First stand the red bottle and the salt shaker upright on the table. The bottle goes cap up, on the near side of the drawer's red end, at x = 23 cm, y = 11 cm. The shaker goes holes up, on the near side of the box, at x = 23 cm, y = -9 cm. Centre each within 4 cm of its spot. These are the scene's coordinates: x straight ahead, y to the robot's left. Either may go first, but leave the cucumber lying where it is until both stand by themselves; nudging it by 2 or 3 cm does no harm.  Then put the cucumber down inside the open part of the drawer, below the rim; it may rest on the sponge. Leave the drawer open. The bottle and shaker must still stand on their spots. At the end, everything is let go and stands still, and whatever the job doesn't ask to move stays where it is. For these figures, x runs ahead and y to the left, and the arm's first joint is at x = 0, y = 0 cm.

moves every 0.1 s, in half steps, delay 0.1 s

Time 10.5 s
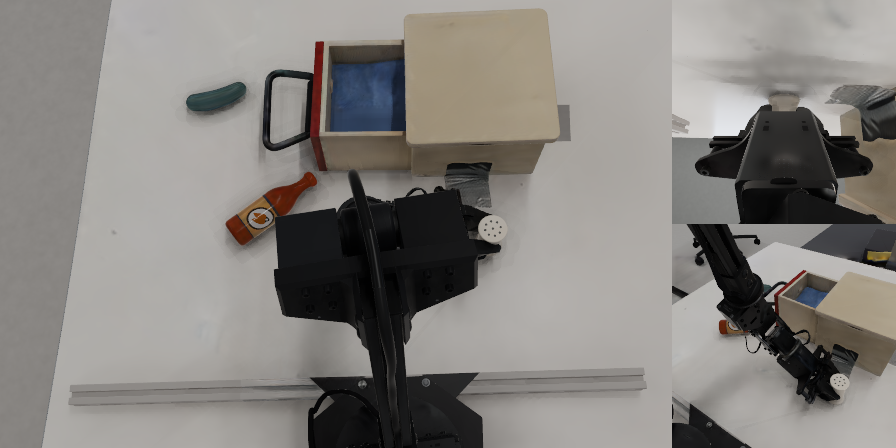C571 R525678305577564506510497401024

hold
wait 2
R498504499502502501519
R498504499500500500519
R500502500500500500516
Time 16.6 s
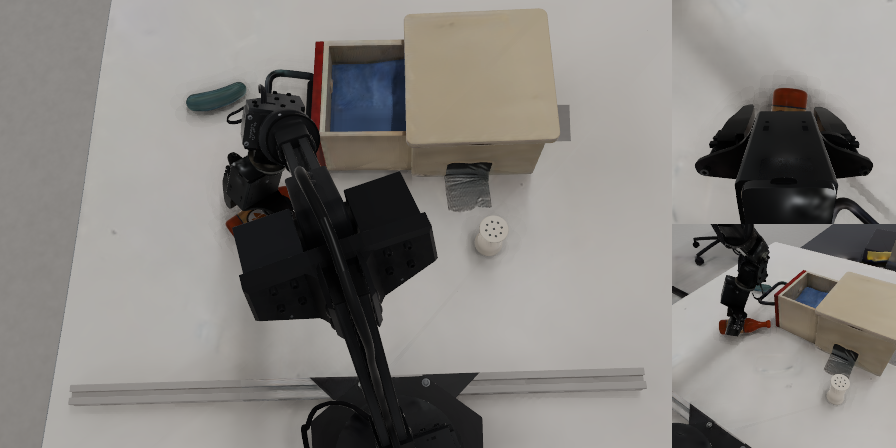C571 R462679313469591471567499426055

R500516500
R500516500
R500512500501500498460
R502504501501500498460
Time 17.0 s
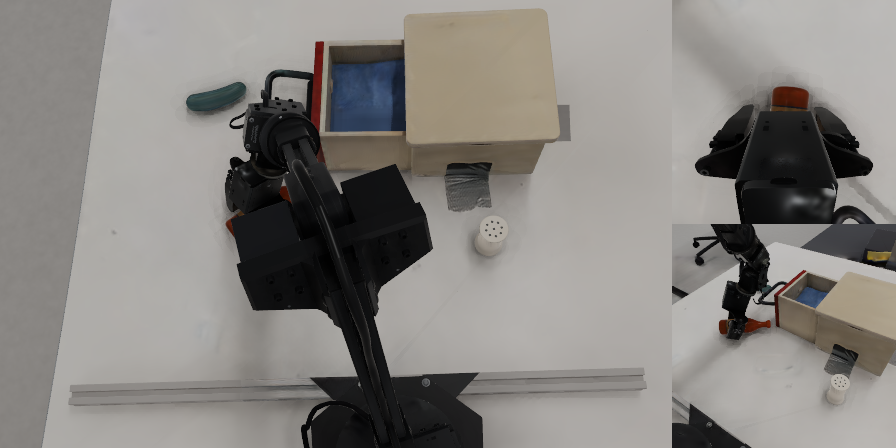C571 R462681313469591471567499426048

R502502501500500500460
R500502500500500500469
R500502500501500498469
R500502500501500498469
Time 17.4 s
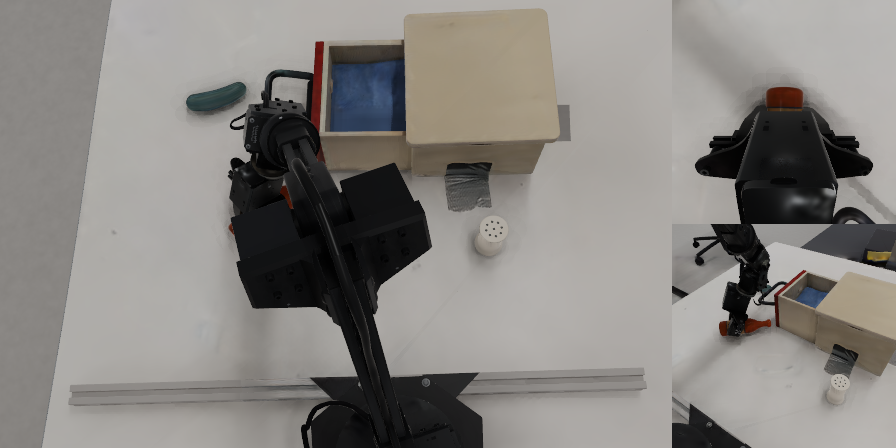C571 R462682313469591471567499426032

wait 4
R479480485
R458458469
R473464467496502483490
R494470480495500471490
R503480483494498464490
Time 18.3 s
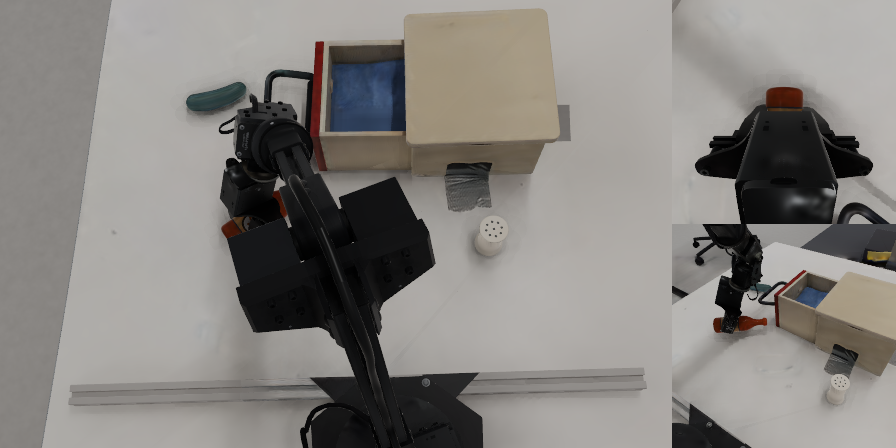C571 R462678310474592471559491420031

R506482490497502463490
R507484493500500462490
R506486494503500462490
R504488493504502463490
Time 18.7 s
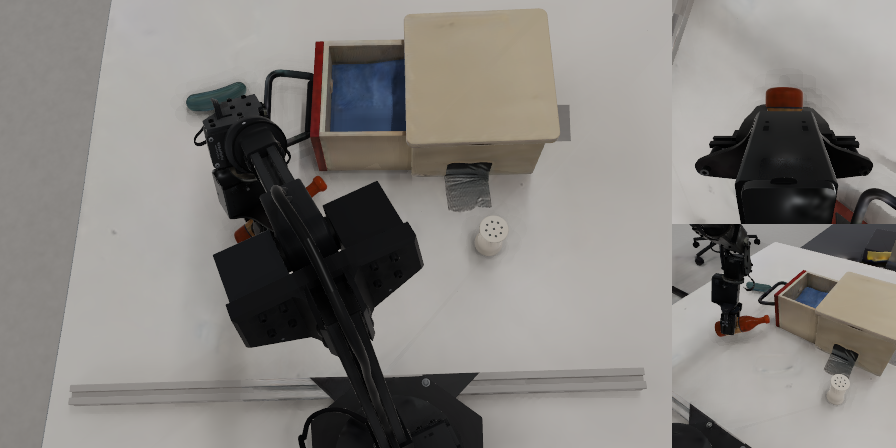C571 R466676308498595468549473417031

R504490493505502461490
R503492495508500460490
R503490495510500461490
R501494494510500461490
